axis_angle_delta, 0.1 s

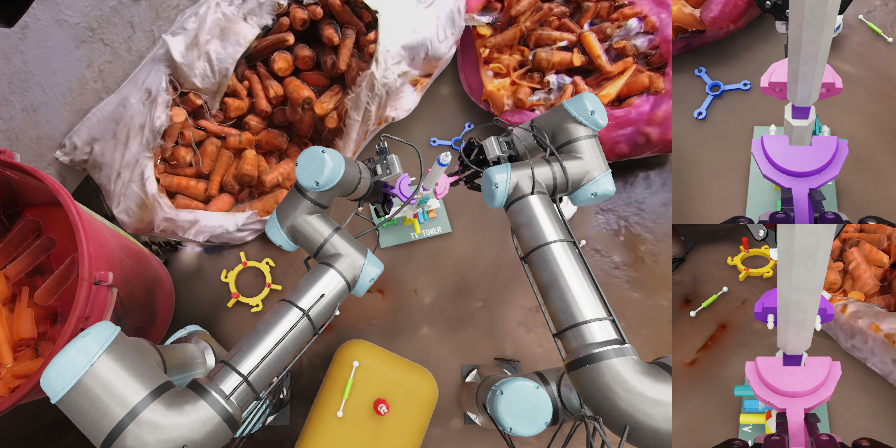R 490 -179 251, -14 59 -79, 97 24 1, 13. L 456 -29 258, 12 -49 -86, -97 -25 0, 13. Camera 139 92 1265, 24 0 -97, 0 -100 0

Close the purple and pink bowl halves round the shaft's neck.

right position: -0.2 0.8 0.1; rotation: 0.46 -0.83 0.31 0.2; gripper: 0.0
left position: 0.0 0.0 0.0; gripper: 0.0
